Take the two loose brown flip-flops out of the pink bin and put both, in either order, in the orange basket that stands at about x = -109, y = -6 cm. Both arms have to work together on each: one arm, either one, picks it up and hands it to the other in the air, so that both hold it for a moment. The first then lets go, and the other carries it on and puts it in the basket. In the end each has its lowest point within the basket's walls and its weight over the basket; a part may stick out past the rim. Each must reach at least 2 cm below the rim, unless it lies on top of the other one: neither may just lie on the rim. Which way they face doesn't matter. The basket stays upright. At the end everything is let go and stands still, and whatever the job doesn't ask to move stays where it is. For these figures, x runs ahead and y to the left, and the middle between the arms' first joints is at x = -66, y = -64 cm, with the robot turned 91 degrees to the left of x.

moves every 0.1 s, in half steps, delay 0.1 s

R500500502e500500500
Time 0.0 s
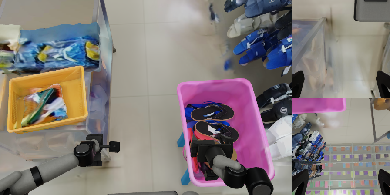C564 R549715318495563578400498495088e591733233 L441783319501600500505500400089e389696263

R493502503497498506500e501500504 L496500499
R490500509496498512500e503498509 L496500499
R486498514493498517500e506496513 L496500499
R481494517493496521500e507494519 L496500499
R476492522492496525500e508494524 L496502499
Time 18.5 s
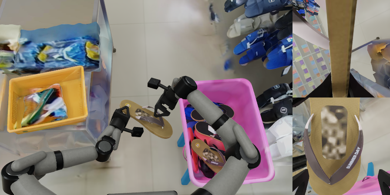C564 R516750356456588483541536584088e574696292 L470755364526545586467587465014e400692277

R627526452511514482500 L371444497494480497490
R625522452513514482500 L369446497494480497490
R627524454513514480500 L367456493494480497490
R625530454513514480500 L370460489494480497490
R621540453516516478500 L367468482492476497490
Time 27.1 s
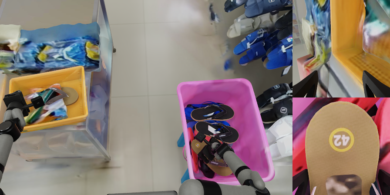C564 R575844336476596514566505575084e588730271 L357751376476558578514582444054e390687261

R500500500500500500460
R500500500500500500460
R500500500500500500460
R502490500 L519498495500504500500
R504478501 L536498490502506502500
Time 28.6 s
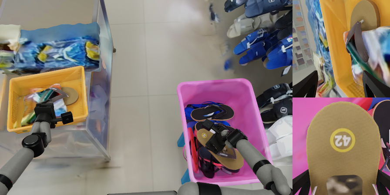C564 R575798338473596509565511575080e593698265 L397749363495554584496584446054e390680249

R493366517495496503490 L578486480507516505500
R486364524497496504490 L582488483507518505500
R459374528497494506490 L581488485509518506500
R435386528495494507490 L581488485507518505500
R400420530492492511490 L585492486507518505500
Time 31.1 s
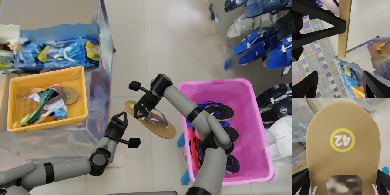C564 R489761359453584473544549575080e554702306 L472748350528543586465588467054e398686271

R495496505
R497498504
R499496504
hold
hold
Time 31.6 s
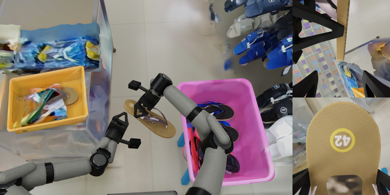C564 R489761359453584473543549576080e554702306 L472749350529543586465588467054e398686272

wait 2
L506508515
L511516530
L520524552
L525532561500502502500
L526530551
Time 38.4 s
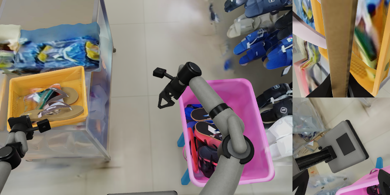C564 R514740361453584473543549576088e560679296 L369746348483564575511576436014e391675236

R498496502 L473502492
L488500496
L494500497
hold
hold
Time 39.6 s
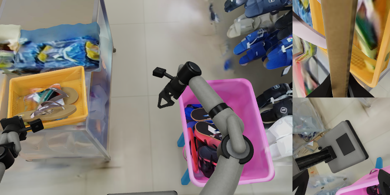C564 R514739362452584474543548576088e559678296 L363748349480565573513576436014e391677238

L476564595510504500490
L473572605510502500490
L473576603510502500490
L481576592510504502490
L487578579508504501490
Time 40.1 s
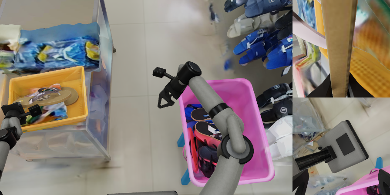C564 R514739362452584474543548576088e559678296 L352760372479558579513582444014e389691261

L497574554
L504568535
L509554522
L505538519
L508524515
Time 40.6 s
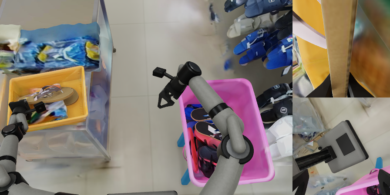C564 R514739362452584474543548576088e559678296 L350776382480557580513582445014e392707274

L504516511
L507510507
L508506503
L508506501
L508506501
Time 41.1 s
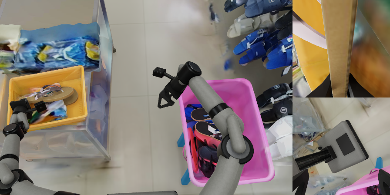C564 R514739362452584474543548576088e559678296 L349778384479555581513583446014e393710276

L508506501
L508504501
L506504503
L504502503
L506504503
L504502501
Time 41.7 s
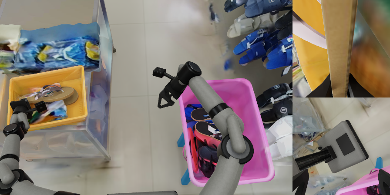C564 R514739362452584474543548576088e559678296 L350778384479555581512584446014e393710276

L504502501
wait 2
L502502500500500500540
L500502500500500500540
L500502500500500500535
L496496499500500500515
L496494499
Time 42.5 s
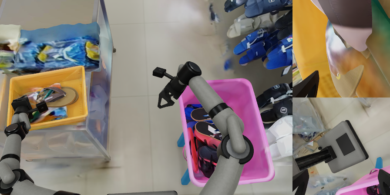C564 R514739362452584474543548576088e559678296 L351779384480555581513583446054e393710277

L496494499
L498496500
hold
L497494493
L500490488
L502478476
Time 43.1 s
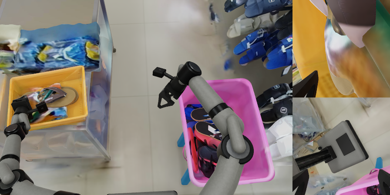C564 R514739362452584474543548576088e559678296 L351779383481556580512583445054e393709275

L505468472
L505428470
L505390470
L504378476506496503500
L499392480504496503500
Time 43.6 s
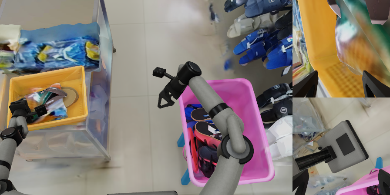C564 R514739362452584474543548576088e559678296 L355766376481556581512583445054e389698266

L501432480
L503452482
L502468488
L501474492
L499486496
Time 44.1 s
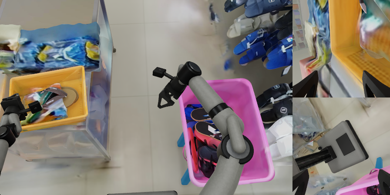C564 R514739362452584474543548576088e559678296 L356751372480555581511584446054e389687258

L499498496
hold
hold
hold
hold
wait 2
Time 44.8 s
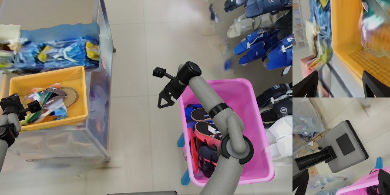C564 R514739362452584474543548576088e559678296 L356750372480555581512584446054e389686257

hold
hold
hold
hold
hold
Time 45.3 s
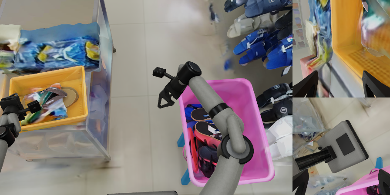C564 R514739362452584474543548576088e559678296 L356750372480555581512583446054e389686257

hold
hold
hold
hold
hold
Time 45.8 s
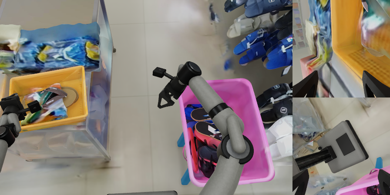C564 R514739362452584474543548576088e559678296 L356750372480555581512583446054e389686257

done
